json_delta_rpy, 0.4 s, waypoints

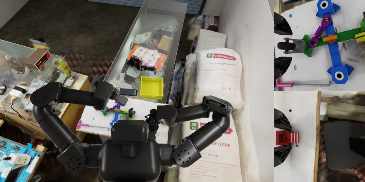R 208 -128 13, 1 1 -100, 13 99 1, 37. L 366 180 118, 10 24 -97, -93 37 0, 48. Camera -159 -7 1091, 55 -3 -84, -2 -100 3

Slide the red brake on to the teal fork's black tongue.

{"right": {"position": {"x": 1.6, "y": 0.5, "z": 1.1}, "rotation": {"roll": 0.2, "pitch": 0.0, "yaw": -0.4}, "grip": 0.00}, "left": {"position": {"x": 0.3, "y": 0.0, "z": 0.1}, "rotation": {"roll": -0.1, "pitch": 0.0, "yaw": 0.0}, "grip": 0.47}}
